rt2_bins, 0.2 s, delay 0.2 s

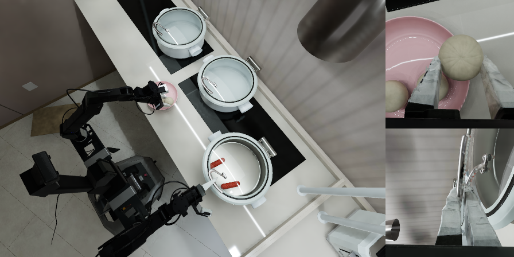R 455 -372 218, 99 -10 -11, -11 0 -99, 8. L 540 115 77, 63 -19 -75, -30 -96 -1, 42. Camera 371 -336 1009, 19 24 -95, 79 -61 0

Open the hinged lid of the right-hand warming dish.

0 131 127 138 128 126 127 255 126 123 128 129 128 124 164
